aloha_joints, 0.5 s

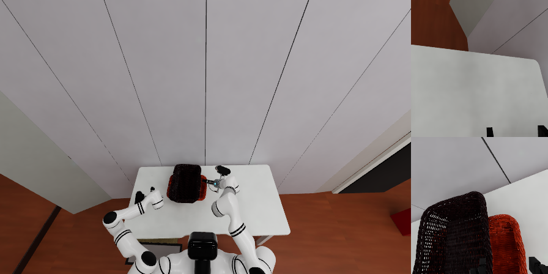R joints 130 100 -80 80 -74 -49 134, 499 -33 227, 46 40 -79, -6 -88 -48, 61. L joints -46 -62 -49 -106 132 -90 -155, 424 360 198, 45 38 -81, 88 -4 47, 61. Camera -58 -9 1330, 67 -1 -74, 0 -100 1
[-0.803, -1.078, -0.848, -1.856, 2.310, -1.569, -2.708, 0.99, 2.264, 1.751, -1.395, 1.403, -1.293, -0.852, 2.344, 0.98]

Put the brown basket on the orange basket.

done
